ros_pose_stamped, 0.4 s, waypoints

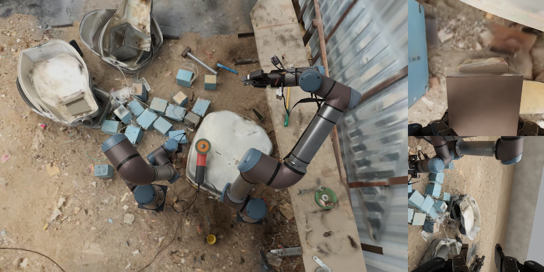R 529 -136 632, 1 94 -35, -10 35 93, 38. L 288 271 -66, -2 21 -98, -96 -27 -3, 75. Camera -58 -27 1615, 30 4 -95, 13 -99 0
right_pose: {position: {x: 0.5295, y: -0.1358, z: 0.6322}, orientation: {x: -0.039, y: 0.821, z: 0.568, w: 0.034}}
right_gripper: {position: 0.0382}
left_pose: {position: {x: 0.2882, y: 0.2708, z: -0.0659}, orientation: {x: -0.794, y: 0.598, z: 0.073, w: 0.076}}
left_gripper: {position: 0.0748}

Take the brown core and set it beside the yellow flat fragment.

right_pose: {position: {x: 0.5301, y: -0.1363, z: 0.6314}, orientation: {x: -0.040, y: 0.820, z: 0.570, w: 0.033}}
right_gripper: {position: 0.0378}
left_pose: {position: {x: 0.2883, y: 0.2705, z: -0.0638}, orientation: {x: -0.794, y: 0.598, z: 0.078, w: 0.078}}
left_gripper: {position: 0.0876}
